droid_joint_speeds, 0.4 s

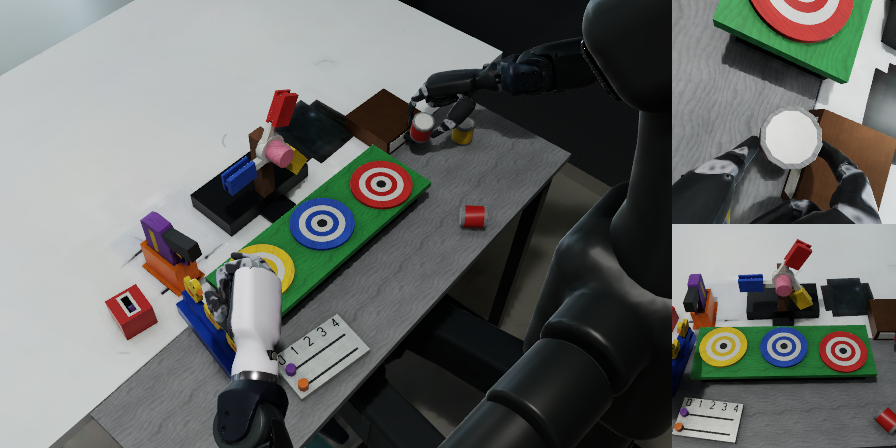R joints -56 -62 76 13 14 -7 -7, 509 -250 80, 12 44 -89, 90 33 29, 40, tips 12 92 170, 12 149 186, -2 93 119, -22 96 123, -41 100 123. L joints -11 66 -17 -23 90 3 23, 430 284 223, 88 -8 -48, 15 -90 41, 50, tips 31 97 166, 32 168 174, 30 105 106, 50 108 102, 68 113 99. Camera -67 579 1036, 43 -45 -78, -72 -70 0

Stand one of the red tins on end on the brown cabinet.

[-0.18, 0.25, -0.09, 0.48, 0.55, 0.24, 0.43, 0.74, 0.000, 0.000, 0.000, 0.000, 0.000, 0.000, 0.000, 0.000, 0.000, 0.000, 0.000, 0.000, 0.000, 0.000, 0.000, 0.00, 0.00, 0.00, 0.00, 0.00, 0.00, 0.00, 0.41, 0.000, 0.000, 0.000, 0.000, 0.000, 0.000, 0.000, 0.000, 0.000, 0.000, 0.000, 0.000, 0.000, 0.000, 0.000]
